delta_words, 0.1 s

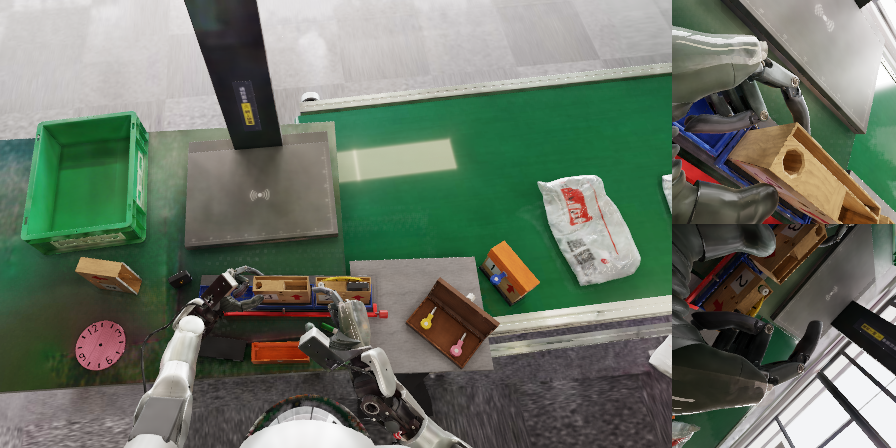R -53 1004 275, -81 46 36, 13 -46 88, 62, tips 23 104 123, 22 176 123, 2 108 56, -15 114 66, -36 110 60. L -208 1189 395, 97 23 0, -1 2 -100, 39, tips 21 -109 126, 23 -159 127, 2 -109 60, -15 -115 69, -37 -114 64. Camera 1300, -1 90 43, 100 1 0

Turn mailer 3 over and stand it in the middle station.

R right 0 tipaway 0 open 5t500500500i500499500 L right 1 tipaway 0 open 20t500500500i500500500m500500500
